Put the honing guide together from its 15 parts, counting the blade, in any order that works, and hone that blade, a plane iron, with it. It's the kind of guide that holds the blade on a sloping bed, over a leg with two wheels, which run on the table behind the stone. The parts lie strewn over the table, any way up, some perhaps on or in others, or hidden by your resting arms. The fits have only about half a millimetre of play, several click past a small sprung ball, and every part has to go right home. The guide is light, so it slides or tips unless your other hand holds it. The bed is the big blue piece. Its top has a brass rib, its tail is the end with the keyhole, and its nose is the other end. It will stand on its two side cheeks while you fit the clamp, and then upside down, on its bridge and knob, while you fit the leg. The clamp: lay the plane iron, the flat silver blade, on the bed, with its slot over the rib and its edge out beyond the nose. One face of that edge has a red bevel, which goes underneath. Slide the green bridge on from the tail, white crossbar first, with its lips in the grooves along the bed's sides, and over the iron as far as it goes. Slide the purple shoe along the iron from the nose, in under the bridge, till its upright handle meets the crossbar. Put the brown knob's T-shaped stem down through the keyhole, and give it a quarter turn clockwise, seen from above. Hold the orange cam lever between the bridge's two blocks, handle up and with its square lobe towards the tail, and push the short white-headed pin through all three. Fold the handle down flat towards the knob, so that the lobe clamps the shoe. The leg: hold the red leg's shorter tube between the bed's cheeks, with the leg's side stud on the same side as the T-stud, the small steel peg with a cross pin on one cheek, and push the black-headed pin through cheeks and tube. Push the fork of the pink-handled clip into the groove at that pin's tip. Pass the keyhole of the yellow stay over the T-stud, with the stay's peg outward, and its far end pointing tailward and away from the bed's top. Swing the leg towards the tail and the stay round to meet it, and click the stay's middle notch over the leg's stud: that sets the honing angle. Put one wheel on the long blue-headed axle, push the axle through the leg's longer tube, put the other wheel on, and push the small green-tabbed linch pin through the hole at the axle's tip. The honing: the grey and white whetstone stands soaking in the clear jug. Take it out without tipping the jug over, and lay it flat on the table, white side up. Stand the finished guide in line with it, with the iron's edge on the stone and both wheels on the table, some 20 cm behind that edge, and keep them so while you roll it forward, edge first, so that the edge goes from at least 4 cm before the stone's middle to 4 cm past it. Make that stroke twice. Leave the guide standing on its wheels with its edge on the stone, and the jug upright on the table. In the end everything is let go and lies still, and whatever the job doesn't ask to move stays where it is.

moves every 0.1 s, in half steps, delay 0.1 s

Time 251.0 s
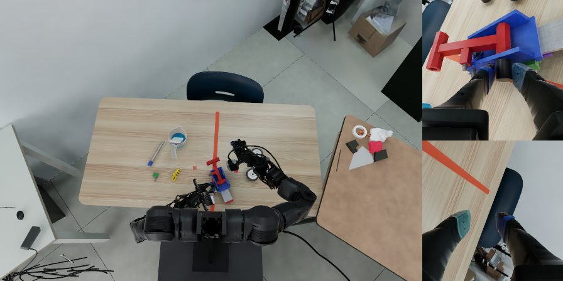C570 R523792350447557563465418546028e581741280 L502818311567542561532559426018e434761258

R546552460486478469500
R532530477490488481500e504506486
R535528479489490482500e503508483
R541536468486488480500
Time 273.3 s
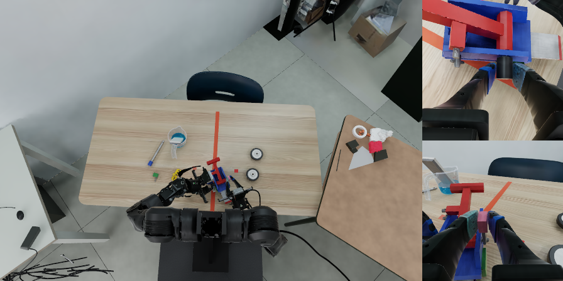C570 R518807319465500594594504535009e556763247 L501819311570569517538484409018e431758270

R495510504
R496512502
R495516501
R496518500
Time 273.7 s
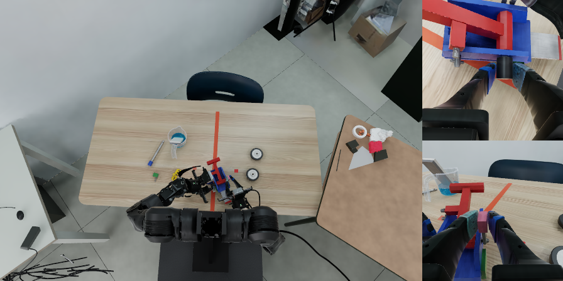C570 R518808319465498594594504535009e555764248 L501819311570569517538484409018e431758270

R497518498
R497518498
R500500500500500500492
hold
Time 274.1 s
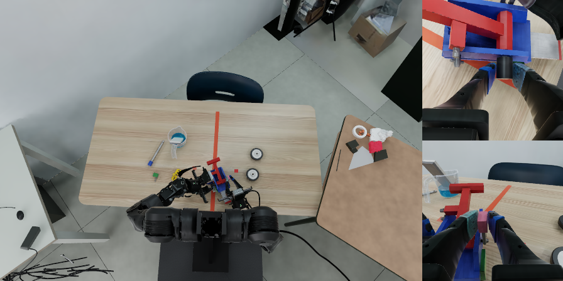C570 R518808319465495594594504535009e553765249 L501819311570569517538485409018e431758270

hold
hold
hold
R500486500502500501492
R502468501
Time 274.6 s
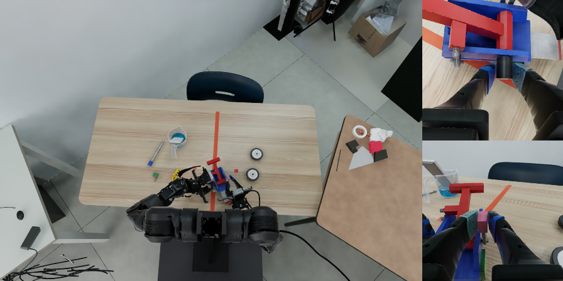C570 R518808319465496594594504535009e554765249 L501819311570569517538485409018e431758270

R502470501
R504484500
R504496500
R504496500
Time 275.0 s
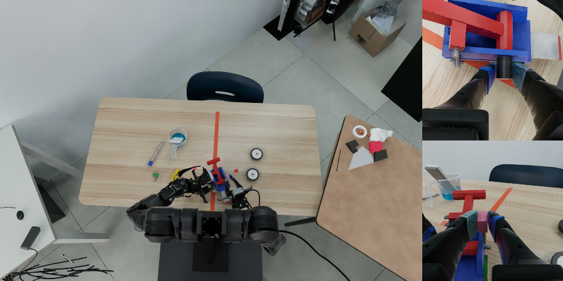C570 R517805319465495593593505536009e556763247 L501819311570569517538485409018e431758270

R503496502
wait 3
R503496499498500499492
R503494499494500499492
R501496498
hold
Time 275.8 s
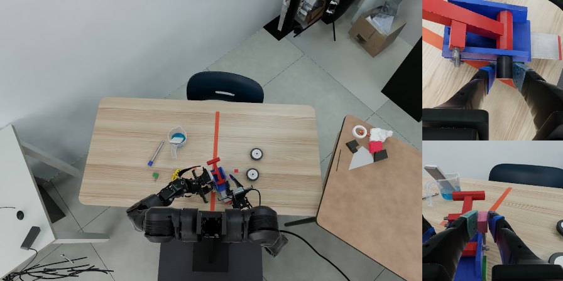C570 R518804319464497593593504536009e557763246 L501819311570569517538485409018e431758270

hold
hold
R498506499
R497510498497498501492
R496508500
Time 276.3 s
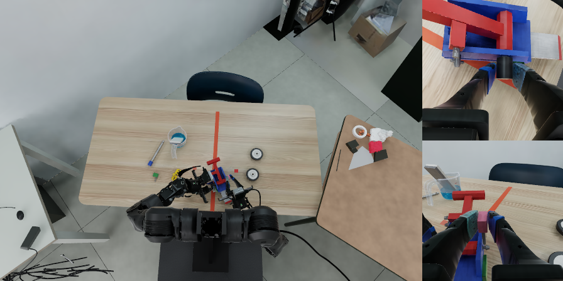C570 R518805319464498593593504536009e557763246 L501819311570569517538485409018e431758270

R495500501
R495498501
R495498501
R495498501
R495498501
R497498501
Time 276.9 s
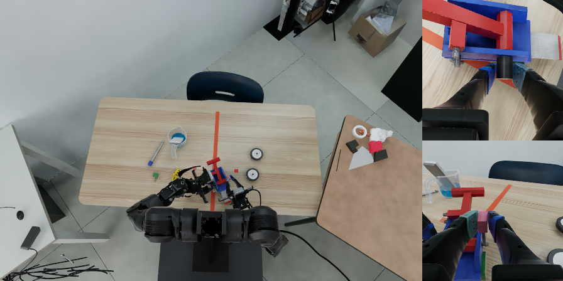C570 R518805319464498593593504536009e557763246 L501819311570569517538485409018e431758270

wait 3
R499498502
R498496503501500498492
R499496502
hold
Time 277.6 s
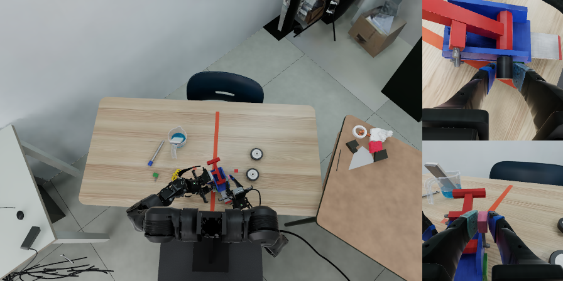C570 R517805319464498593593505536009e557763246 L501819311570569517538485409018e431758270

hold
hold
R501504498
R499508497
R498514496
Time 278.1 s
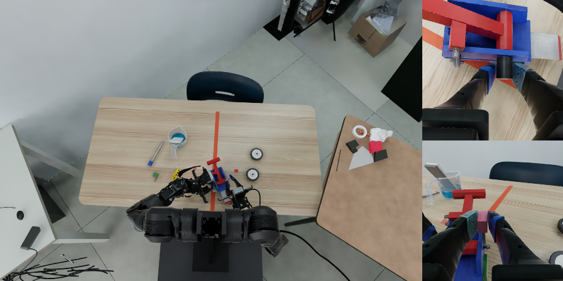C570 R517805319464498593593505536009e557763246 L501819311570569517538485409018e431758270

R494514499
R496510500
R497510501
R498512499
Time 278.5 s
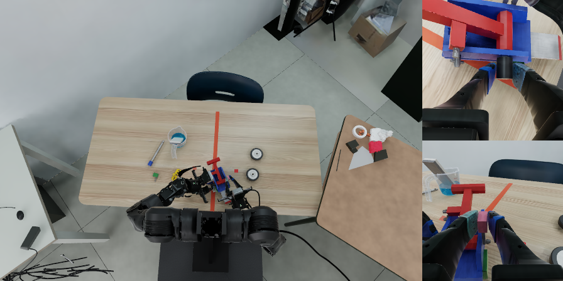C570 R517807319465498594593504535009e555764247 L501819311570569517538485409018e431758270

R498512499
R497514501
R498518499
R498518499
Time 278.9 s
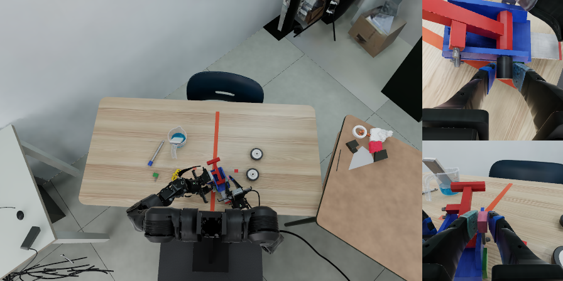C570 R517809319464497593593504536009e554765249 L501819311570569517538485409018e431758270

R499512497
R499510497
R499506497
R499506497
